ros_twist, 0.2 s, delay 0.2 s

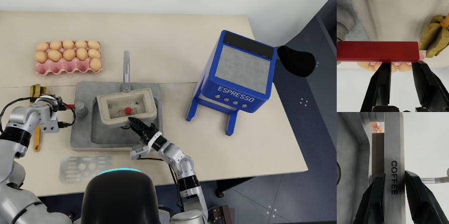R 336 -22 112, 66 75 -1, 2 -1 100, 21. L 421 225 92, 63 2 -78, -3 100 0, 25. Camera 5 -4 858, 43 -17 -89, -7 -99 15

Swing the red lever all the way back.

right_twist: {linear: {x: 0.000, y: 0.000, z: 0.000}, angular: {x: 0.00, y: 0.00, z: 0.00}}
right_gripper: {position: 0.000}
left_twist: {linear: {x: -0.127, y: -0.059, z: 0.001}, angular: {x: 0.01, y: 0.27, z: 0.03}}
left_gripper: {position: 0.026}
